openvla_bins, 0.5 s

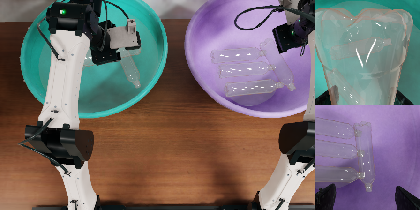R 378 -187 750, 23 -4 97, 93 -29 -23, 63. L -122 -154 755, 23 7 97, 17 98 -11, 50. Camera 900, -2 -37 -93

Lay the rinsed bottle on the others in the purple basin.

119 129 127 130 118 126 252 130 127 129 131 136 119 25
